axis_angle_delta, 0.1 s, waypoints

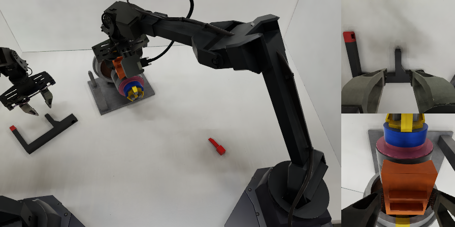R 450 66 184, 26 8 -96, -31 95 0, 58. L 392 343 80, -1 0 -100, 58 -82 -1, 37. Camera -119 -3 715, 56 -8 -83, -15 -99 -1

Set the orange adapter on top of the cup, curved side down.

right position: -0.4 -0.2 -0.5; rotation: -0.46 0.69 -0.55 1.4; gripper: 1.6
left position: -0.1 -0.1 -0.1; rotation: 0.28 0.63 -0.73 0.3; gripper: 3.6
